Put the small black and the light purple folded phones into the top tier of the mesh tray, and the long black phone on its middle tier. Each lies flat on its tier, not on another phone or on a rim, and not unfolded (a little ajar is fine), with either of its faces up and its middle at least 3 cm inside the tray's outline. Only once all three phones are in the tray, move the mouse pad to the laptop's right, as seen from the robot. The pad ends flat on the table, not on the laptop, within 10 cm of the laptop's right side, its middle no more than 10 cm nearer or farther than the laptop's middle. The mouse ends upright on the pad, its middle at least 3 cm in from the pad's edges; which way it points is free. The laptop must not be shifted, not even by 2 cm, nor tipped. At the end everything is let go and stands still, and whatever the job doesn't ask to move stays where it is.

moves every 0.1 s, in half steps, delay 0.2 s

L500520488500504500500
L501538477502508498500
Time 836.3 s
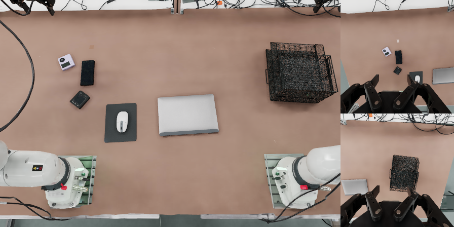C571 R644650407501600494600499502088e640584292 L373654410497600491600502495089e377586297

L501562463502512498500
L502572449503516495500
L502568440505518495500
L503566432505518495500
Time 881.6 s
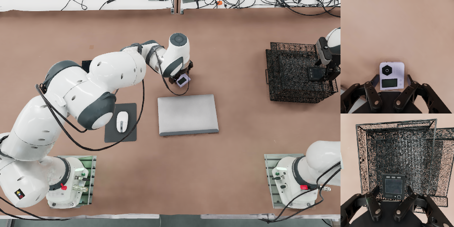C571 R677719381499599489507511599088e647585294 L512753395508599507576490564088e434630315

R498506500 L498506498
R498504502
R496482503500502500500 L498480500
R496460503 L498456500500502498500
R473428506502508500500 L476426503500506500500
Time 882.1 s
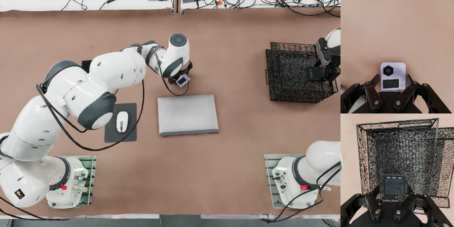C571 R677719380499599489507511599088e647584293 L512753394507600506576490564088e434629315

R451402508504512499500 L451400502498512500500
R427406511506514499500 L421408502498514502500
R410422510506514499500 L400422502496514503500
R404442507504516501500 L392442500496514503500
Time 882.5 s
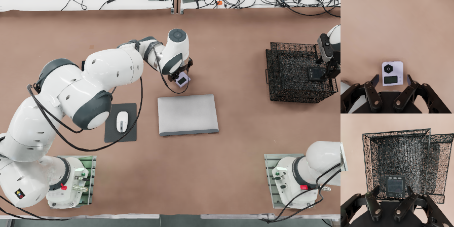C571 R672710381500599490511510599088e644583289 L509743396508599507579489561088e431623314

R421466504503514504500 L411464496496512503500
R421482502503514505500 L415476495498512502500
R415488503505514505500 L415482495498512500500
R401490504505516505500 L408484498500514500500
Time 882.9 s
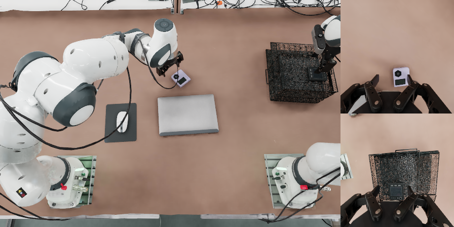C571 R660703383502600491516508598088e641582283 L495736397507600505582492557088e424614313

R413490503505514505500 L423486503500512498500
R411490506506514507500 L421486504502512498500
R409492506507514507500 L421486504502512498500
R402494508507516507500 L415488503502512498500
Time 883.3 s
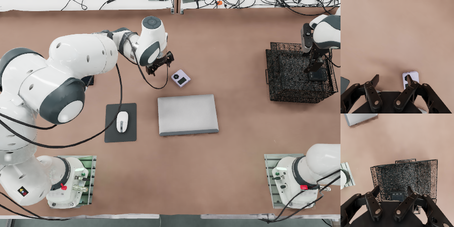C571 R648702383502600492521507597088e639581281 L482735397505600503585494552088e418608312

R416496509507514507500 L429488504502510498500
R412498510507514507500 L425486505502512498500
R410500510507516507500 L424486505502512498500
R400500510507516507500 L416486507502514498500
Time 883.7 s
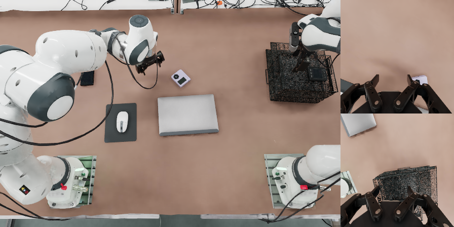C571 R636702384502600493526506596088e637581281 L470735397504600502588495548088e413605312

R414502509506514507500 L430486506504512497500
R411504512506514507500 L426486507504512497500
R409508514506516507500 L422486508504512497500
R397512517506516507500 L414486507504514497500
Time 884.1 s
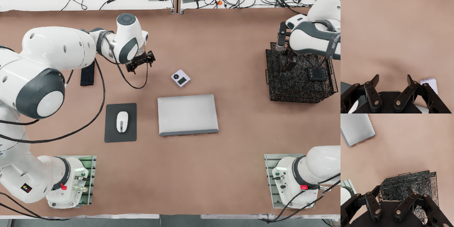C571 R624702384503600495531504595088e635581281 L458735398504600501590496542088e408602312

R411514516504514507500 L428486508504510497500
R410518518504514507500 L426484509504510497500
R407522523504514507500 L424484509504512499500
R399524527504516507500 L415484511504514499500
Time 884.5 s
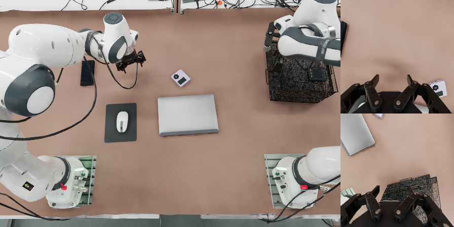C571 R612703384503600498537501593088e634582281 L446735399504600500593497538088e403599311

R412520528503512505500 L429486510504512499500
R412522530503512504500 L423486512504512499500
R411524532503514504500 L419486512504512499500
R403526534502514502500 L409486514504514499500
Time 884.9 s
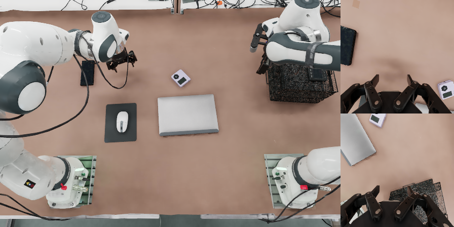C571 R600706384501600499543500590088e632582284 L434735399503600499595497532088e399597311

R417524533502512502500 L423486514504510499500
R415528532502510502500 L421484514506510501500
R411530534503512504500 L419484514506512501500
R403532534503514504500 L411484514506514501500
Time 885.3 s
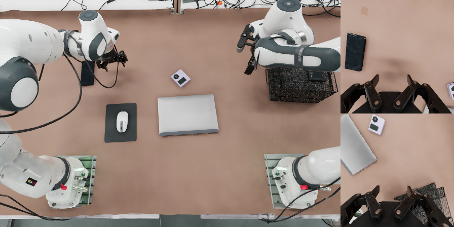C571 R588708385502600500548499588088e631584290 L422735400503600498596498527088e395596311

R417528531503512504500 L425484513504512499500
R412530530502510502500 L419486514504512499500
R408532531502512502500 L417486515504512501500
R398534531502514502500 L409488514504512501500
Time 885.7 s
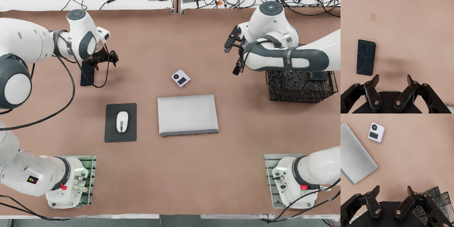C571 R577712386503600502553497585088e628586296 L410734401502600498598498522088e391595310

R412530530503512504500 L423488512504510501500
R410532531500512502500 L421494512504512501500
R408534531500512502500 L419498512504512501500
R400536531502514502500 L411502514504514501500
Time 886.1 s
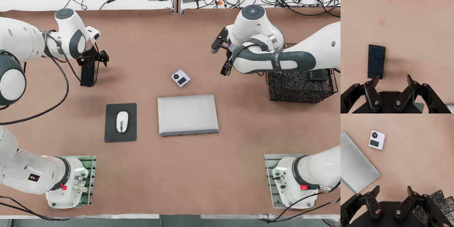C571 R565715387504600503557495582088e625589303 L398735402501600498599499517088e387594311

R416532527500510502500 L426502515506512501500
R415534525500512500500 L434514517506510501500
R416534527500512498500 L444524517506508501500
R408536529500514498500 L447536519504510501500
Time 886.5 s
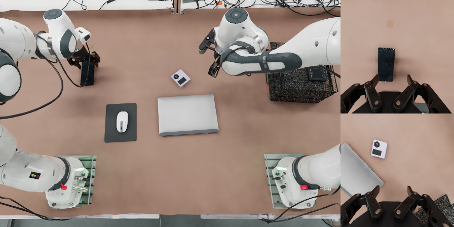C571 R552718388503600505561495579088e621593309 L386736402501600498599499511088e384594312

R422532528500512498500 L455536519504508501500
R420536529500512498500 L468538521504506501500
R418540529502514498500 L480538522
R410544529501516496500 L488538523
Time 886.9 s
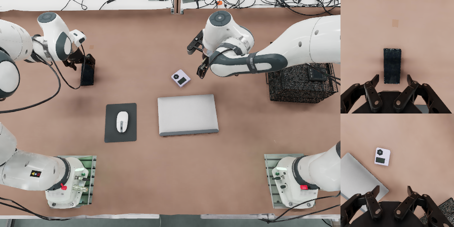C571 R541721389504600505565494575088e615599314 L380740401500600498600500508088e383595313

R422540526501512496500 L493532524
R420548527499512496500 L495522524
R420554529502514498500 L497514523
R417558531502514498500 L497508525
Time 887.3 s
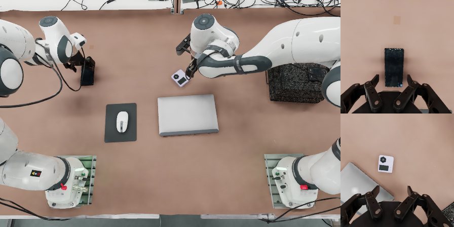C571 R529725390505600506569492572088e609605319 L379744401499600498600501507088e383597316

R430554528502512498500 L497504525
R440558525501510496500 L497504525
R452558524501510496500 L497504525
R460556522502508498500 L499506523
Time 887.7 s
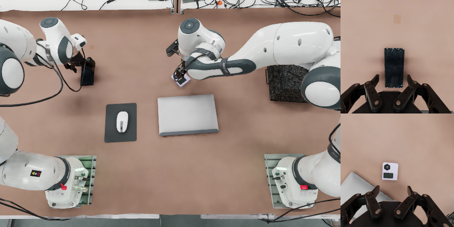C571 R519731391506600506573491568088e602613322 L379744401499600498600501507088e383598316

R466550521502508498500 L502506518
R471544520502506498500 L502506512
R481540518 L503504505
R487536517 L504500501
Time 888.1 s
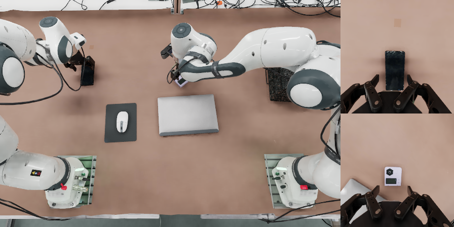C571 R514737392507600506575491566088e598619324 L378745404500600500600500506088e383598317

R491536516
R493534516 L502496498
R493536514 L502496498
R493534514 L500496498
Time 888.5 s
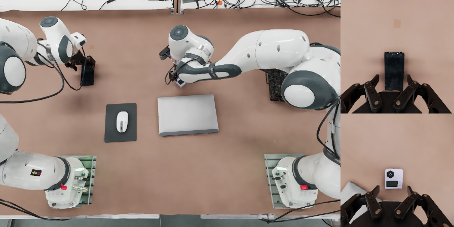C571 R513740393507600506575490565088e596622325 L378745404500600500600500507088e383599318

R493528514 L500496498
R491522514 L500496498
R491518514 L500496498
R493518514 L500496498
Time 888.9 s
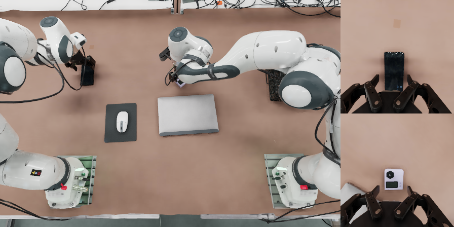C571 R513742393508600506575490565088e595623325 L378745404500600500600500507088e383599318

R494516511 L500496498
R495514507 L500496498
R497508505 L500496498
R496502503 L500496498
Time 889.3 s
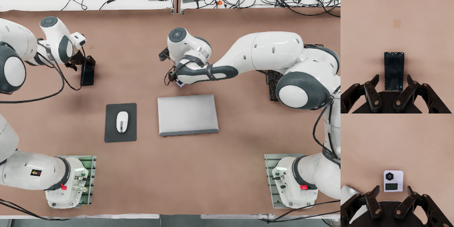C571 R513744394508599507576489564088e594625326 L378745404500600500600500507088e383599318

L500496498
R500494500 L500496498
R502496498 L500498498
R504498497
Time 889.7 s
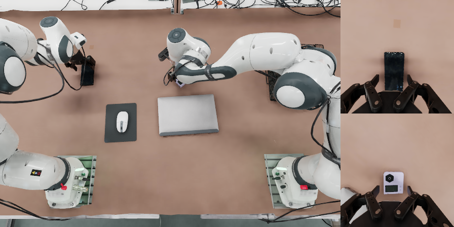C571 R512745395508599507576489564088e594626326 L378745404500600500600500507088e383599318

R504498497 L499498496
R504498497 L499500496
R504498497 L499500496
R504498497 L499500496
R504498497 L499500496
R504498497 L499500496
R504498497 L499500496
R504498497 L499500496
R504498497 L499500496
R504498497
R504498497
R504498497
R504498497
R504496497
R502496500
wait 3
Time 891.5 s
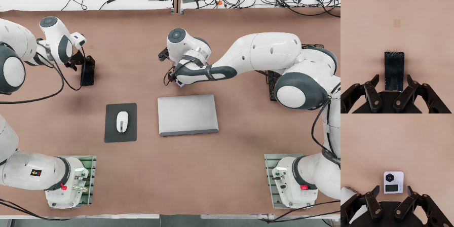C571 R512744394508599507576489564088e594626326 L378745404500600500600500507088e382599318

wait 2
R500516502 L502516498
R500528502 L504528497
R501538504 L504536497
R497538505 L505538503
R489538506 L506540509
